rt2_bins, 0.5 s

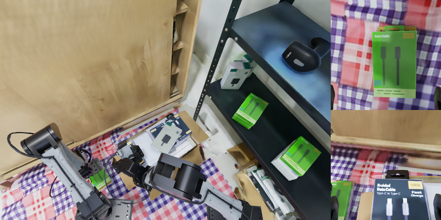R 246 229 322, 65 57 -51, 66 -75 0, 97. L 179 428 185, 18 26 -95, 64 -76 -9, 98. Camera -8 31 1226, 49 1 -87, 4 -100 2

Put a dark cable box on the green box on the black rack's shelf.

0 137 121 97 122 130 132 0 129 128 129 128 127 128 0
